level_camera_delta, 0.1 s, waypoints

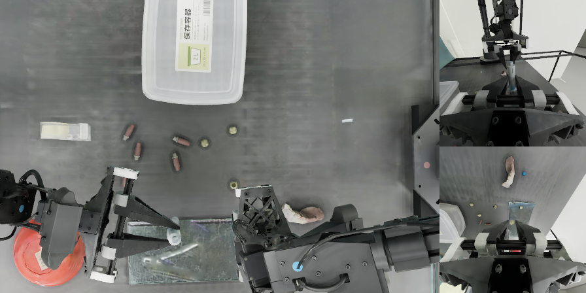R 103 738 -120, -2 100 -1, 10 -1 -99, 13. L -10 724 -112, 98 1 -21, -21 0 -98, 15. Camera 859, 8 100 1, 100 -8 0

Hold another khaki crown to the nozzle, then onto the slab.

R498585494500499499487 L500499500501501500485
